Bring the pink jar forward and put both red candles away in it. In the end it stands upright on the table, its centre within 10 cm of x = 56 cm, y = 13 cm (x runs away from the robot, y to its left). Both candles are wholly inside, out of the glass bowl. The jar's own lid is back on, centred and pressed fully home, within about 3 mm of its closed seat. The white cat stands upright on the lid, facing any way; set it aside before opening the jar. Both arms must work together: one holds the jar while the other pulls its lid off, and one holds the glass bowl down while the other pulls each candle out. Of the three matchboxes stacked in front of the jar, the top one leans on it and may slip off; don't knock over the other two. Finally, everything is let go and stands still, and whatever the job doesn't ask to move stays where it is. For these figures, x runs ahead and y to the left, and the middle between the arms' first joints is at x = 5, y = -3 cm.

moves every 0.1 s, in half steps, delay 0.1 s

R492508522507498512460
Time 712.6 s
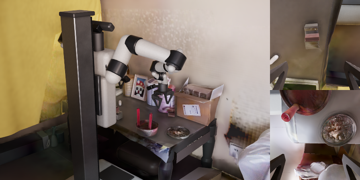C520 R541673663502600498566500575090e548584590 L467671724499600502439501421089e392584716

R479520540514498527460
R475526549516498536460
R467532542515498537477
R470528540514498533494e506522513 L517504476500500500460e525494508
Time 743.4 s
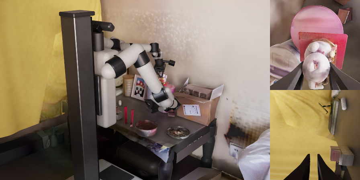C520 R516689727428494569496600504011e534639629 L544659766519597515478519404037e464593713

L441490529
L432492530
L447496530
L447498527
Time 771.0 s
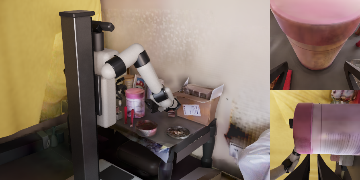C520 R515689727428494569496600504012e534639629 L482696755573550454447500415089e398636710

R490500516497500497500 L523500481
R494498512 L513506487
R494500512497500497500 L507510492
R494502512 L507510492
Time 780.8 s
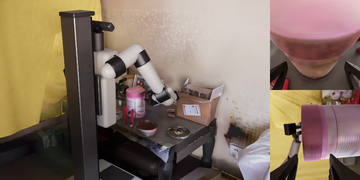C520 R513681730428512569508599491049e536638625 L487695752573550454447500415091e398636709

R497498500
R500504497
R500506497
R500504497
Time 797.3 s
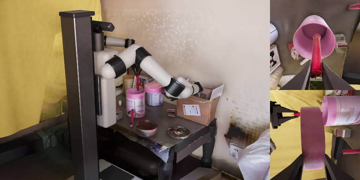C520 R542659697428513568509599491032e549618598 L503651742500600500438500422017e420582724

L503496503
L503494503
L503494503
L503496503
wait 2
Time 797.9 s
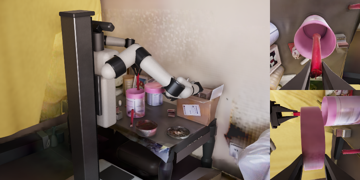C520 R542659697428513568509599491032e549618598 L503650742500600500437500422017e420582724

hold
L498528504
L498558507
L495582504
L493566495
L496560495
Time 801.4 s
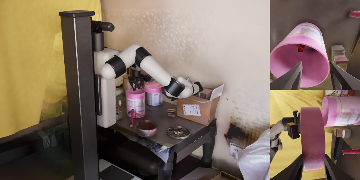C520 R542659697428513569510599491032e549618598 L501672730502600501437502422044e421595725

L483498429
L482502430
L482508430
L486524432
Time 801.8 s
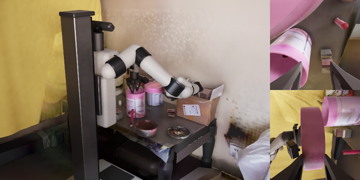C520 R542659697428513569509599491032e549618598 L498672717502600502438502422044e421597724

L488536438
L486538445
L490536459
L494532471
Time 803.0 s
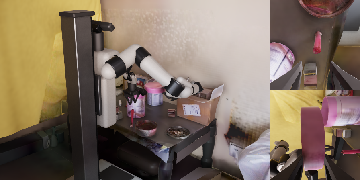C520 R542659697428513569509599491032e549618598 L495685699502600500437501422044e424609722

L493512495
L495510497e506494501
L493506498e506492501
hold
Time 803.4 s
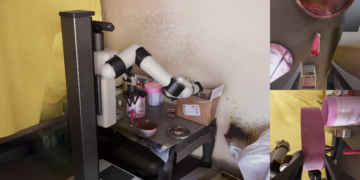C520 R542659697428513569509599491032e549618598 L494687698501600500438501422044e425610722

L503496503
hold
hold
hold
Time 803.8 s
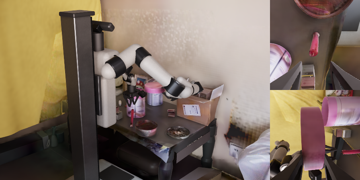C520 R542659697428513569509599491032e549618598 L494687698501600500438500422044e425610722

hold
hold
L501520502
L505534503
L503540503
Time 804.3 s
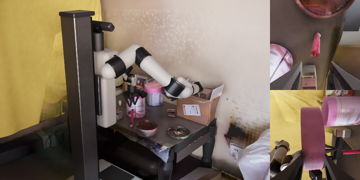C520 R542659697428513569509599491032e549618598 L495688699501600501437502422044e425610722

L500534497
L500522497
L500518497
L499520496e509502498
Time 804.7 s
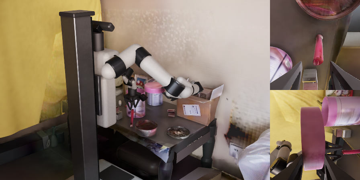C520 R542659697428513569509599491032e549618598 L496693700501600501437501422044e426612721

L496520495e509500498
L496516495
L503510503
L501512502
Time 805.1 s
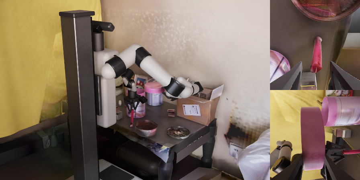C520 R542659697428513569509599491032e549618598 L495697699501600500437501422044e427613721

L499514498
L497510497
L496508495498500501460
L497506497498500501460
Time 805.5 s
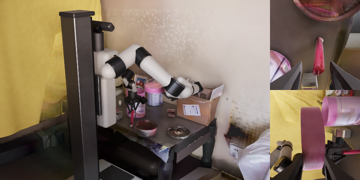C520 R542659697428513569509599491032e549618598 L496698699501600501437501422037e427613721

L497504497498500501471
L496504498498500501483
L496504498500500503484
L499504498500500503484
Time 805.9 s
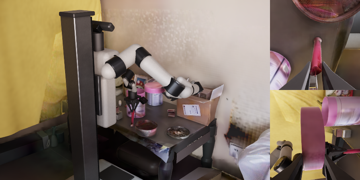C520 R542659697428513569509599491032e549618598 L496698699501600501437501422017e427614721

L497504500
L496504501
L493504501
L493504501
L496504501
L494504499
L494504499
L496502501
L496502501
L496502501
L494502499
L494502499
L497502500
L497502500
L498458501
L498416504
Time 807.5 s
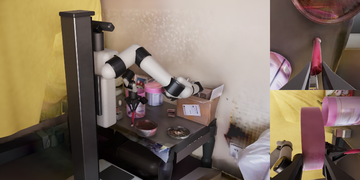C520 R542659697428513569509599491032e549618598 L496697699501600501437501423017e428612721

L505384506
L510380512
L507382512
L508384509
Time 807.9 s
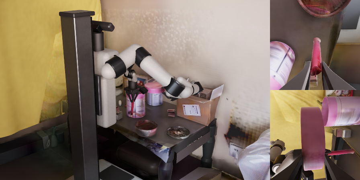C520 R542659697428513569509599491032e549618598 L496678699499600500436500423017e427601723

L508390516
L505398525e485398494
L502416540e476396486
L508426558503500495490
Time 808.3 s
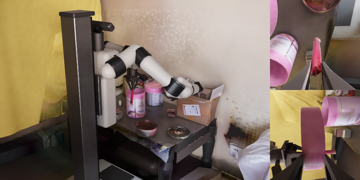C520 R542659697428513569509599491032e549618598 L496659702499600498436498423017e425585723

L501448571
L498464571
L500478557
L499488555
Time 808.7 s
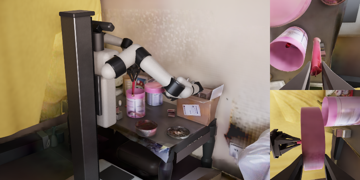C520 R542659697428513569509599491032e549618598 L497650715501600500437500423017e419572720

L498494561e490480490
L498494571
L497490572
L499492568
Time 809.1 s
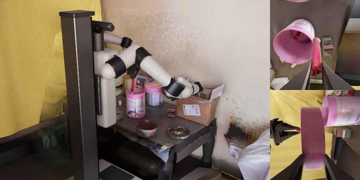C520 R542659697428513569509599491032e549618598 L496651728500600499437500423017e417570719

L499492565
L502494540
L504492530
L506494529
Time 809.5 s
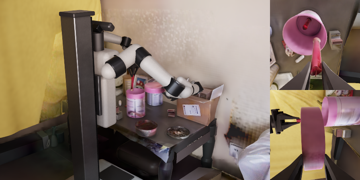C520 R542659697428513569509599491032e549618598 L495651739500600500437500422017e416569719

L504494533
L503496523
L507494518
L506494513
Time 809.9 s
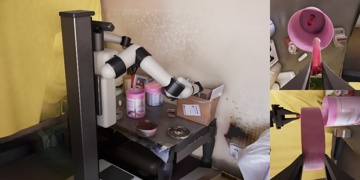C520 R542659697428513569509599491032e549618598 L495651745500600500437500422017e416570719

L506494511
L506494508
L506494508
L506494508
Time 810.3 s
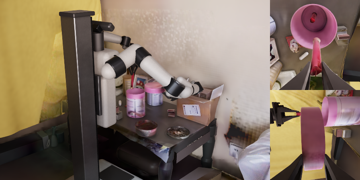C520 R542659697428513569509599491032e549618598 L494651748500600500437500422017e416570719

L506494508
L508494504
L509494498
L507494497
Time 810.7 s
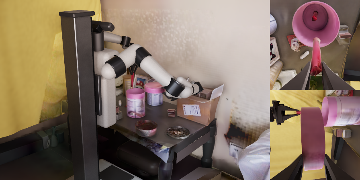C520 R542659697428513569509599491032e549618598 L494651750500600500437500422017e417571720

L507494497
L507494497
L506496498
L503498497
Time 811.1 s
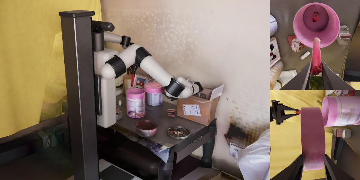C520 R542659697428513569509599491032e549618598 L495650750500600500437500422017e417571720

hold
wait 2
L500528497
L502558493
L502580490
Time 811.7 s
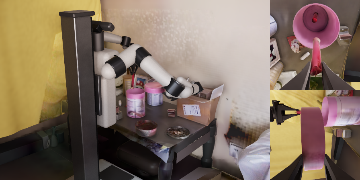C520 R542659697428513569509599491032e549618598 L495653749501600500437500423017e417572720

L501558494
L496556501
L498564507
L497580503
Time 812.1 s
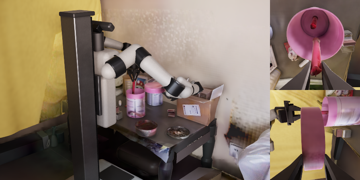C520 R542659697428513569509599491032e549618598 L496664748501600500436500423017e419578722

L495560497
L497556497
L502562506
L500578503
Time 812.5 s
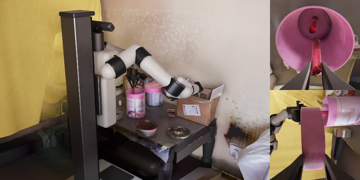C520 R542659697428513569509599491032e549618598 L496676748500600500437500423017e422585723

L499556496
L500554497
L504562505
L498554501
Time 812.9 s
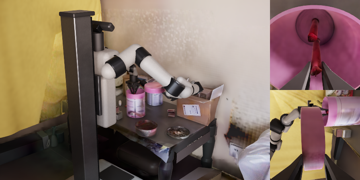C520 R542659697428513569509599491032e549618598 L496688748500600500437500423017e424592724

L498540494
Re503490500 L504528505
Re503490500 L502520506504500499514
L500512500502498499514
